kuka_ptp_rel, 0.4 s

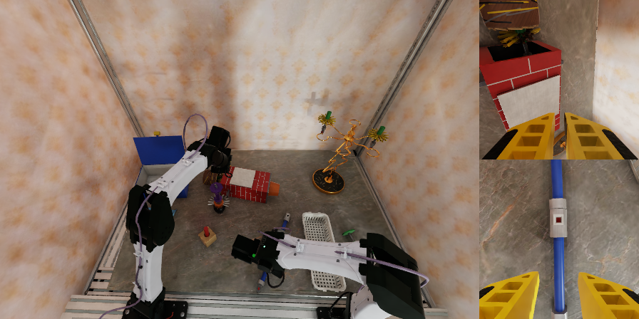R joints 68 96 62 -57 22 97, 160 -66 73, 33 -16 -93, -47 -88 -2, 35. L joints -18 118 109 -45 -1 -99, 497 105 184, 55 -21 -81, 80 -15 58, 8. Camera -86 24 823, 69 3 -72, 4 -100 -1

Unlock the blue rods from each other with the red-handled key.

R: PTP_REL {A1 -15.41, A2 -1.83, A3 0.69, A4 3.05, A5 -8.86, A6 -15.23}
R: GRIP(36.1)
L: PTP_REL {A1 -0.54, A2 -1.72, A3 0.62, A4 -3.18, A5 -0.74, A6 10.06}
L: GRIP(2.0)
